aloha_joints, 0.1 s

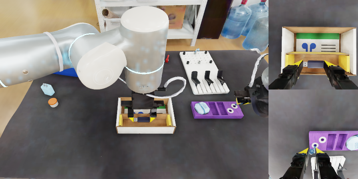R joints -47 -30 40 125 -101 37 -117, 584 -379 58, 35 -1 -94, 2 100 0, 18. L joints 11 -58 -38 95 74 7 -61, 510 11 60, 0 0 -100, -2 -100 0, 57. Camera 173 35 595, 67 0 -75, -1 -100 -1
[0.187, -1.010, -0.657, 1.652, 1.291, 0.124, -1.068, 0.68, -0.815, -0.523, 0.705, 2.175, -1.759, 0.648, -2.041, 0.21]

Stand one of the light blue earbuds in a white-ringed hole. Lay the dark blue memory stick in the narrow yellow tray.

[0.198, -1.026, -0.644, 1.656, 1.309, 0.144, -1.076, 0.55, -0.818, -0.533, 0.695, 2.175, -1.772, 0.653, -2.035, 0.16]
